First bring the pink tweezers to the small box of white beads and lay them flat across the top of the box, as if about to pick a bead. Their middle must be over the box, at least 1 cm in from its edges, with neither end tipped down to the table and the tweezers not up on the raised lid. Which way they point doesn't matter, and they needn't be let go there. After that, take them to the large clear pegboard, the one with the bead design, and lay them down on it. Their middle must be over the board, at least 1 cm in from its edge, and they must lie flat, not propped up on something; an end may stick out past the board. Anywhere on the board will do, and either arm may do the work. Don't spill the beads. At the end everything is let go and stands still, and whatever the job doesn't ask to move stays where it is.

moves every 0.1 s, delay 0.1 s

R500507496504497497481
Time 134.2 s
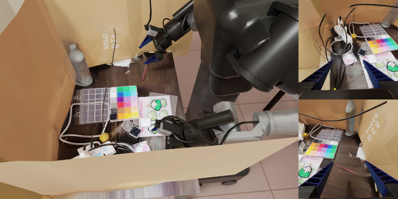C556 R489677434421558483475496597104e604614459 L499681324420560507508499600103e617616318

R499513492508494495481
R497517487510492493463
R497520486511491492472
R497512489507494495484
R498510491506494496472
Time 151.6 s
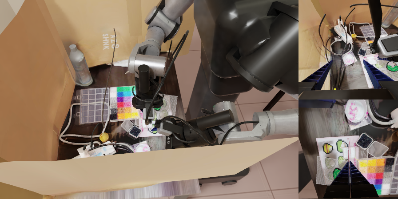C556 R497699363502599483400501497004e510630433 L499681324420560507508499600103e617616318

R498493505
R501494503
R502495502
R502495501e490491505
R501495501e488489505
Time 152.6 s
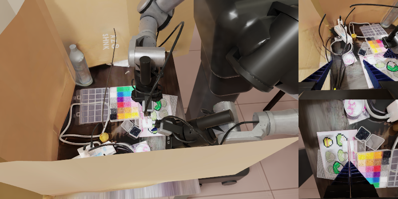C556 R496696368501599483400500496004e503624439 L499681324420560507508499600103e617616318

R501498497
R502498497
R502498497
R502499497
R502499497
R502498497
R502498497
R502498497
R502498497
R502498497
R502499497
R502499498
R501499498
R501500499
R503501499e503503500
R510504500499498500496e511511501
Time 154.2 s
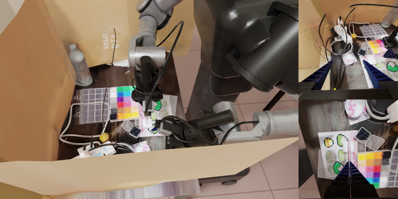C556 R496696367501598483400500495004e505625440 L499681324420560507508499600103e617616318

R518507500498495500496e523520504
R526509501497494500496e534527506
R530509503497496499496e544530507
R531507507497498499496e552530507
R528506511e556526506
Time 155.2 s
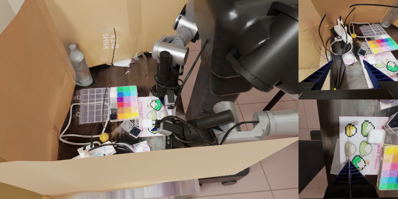C556 R517702379501598482400500490004e544643444 L499681324420560507508499600103e617616318

R504500505e510501499
hold
hold
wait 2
R500503499e501500498
R500511499e503500499
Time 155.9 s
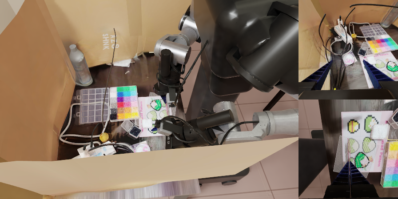C556 R518702380501598482400500492004e549644444 L499681324420560507508499600103e617616318

R500514500e503500500
R501508501e501500500
R500502501
hold
hold
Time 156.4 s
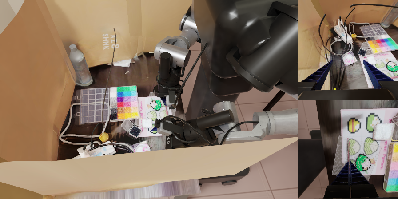C556 R518705380501598482400500492004e549644444 L499681324420560507508499600103e617616318

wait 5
R500501500501500500518
R500501500500500500518
R501500500500500500514
hold
hold
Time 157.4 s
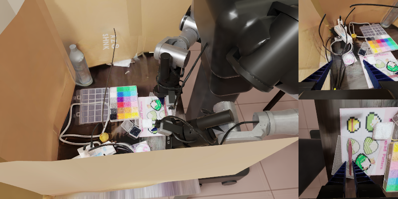C556 R518706380501598483400500492021e549644444 L499681324420560507508499600103e617616318

hold
hold
R500492500
R500484500
R499478497499500500528e481498503
R499476497499500500528e475498504
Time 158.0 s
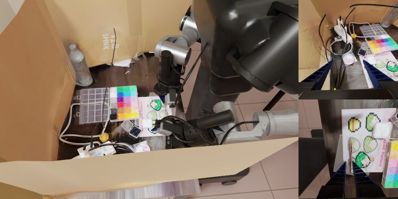C556 R519701380502598483400501493032e548644444 L499681324420560507508499600103e617616318

R497485500500499501517
R498494498
hold
hold
hold
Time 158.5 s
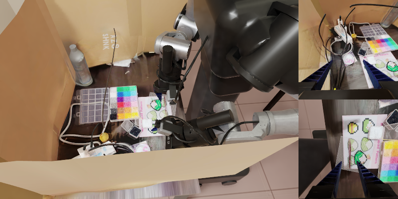C556 R518697381502599483400500492049e543643445 L499681324420560507508499600103e617616318

hold
hold
hold
hold
hold
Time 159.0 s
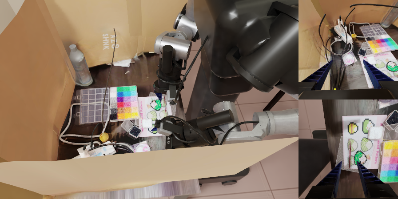C556 R518697380502598483400500492049e543643444 L499681324420560507508499600103e617616318

hold
hold
hold
hold
hold
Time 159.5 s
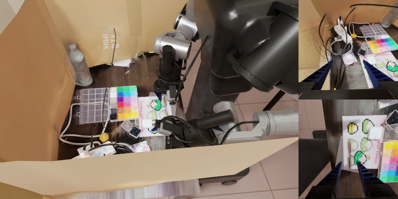C556 R518697380502598483400500492049e543643444 L499681324420560507508499600103e617616318

done
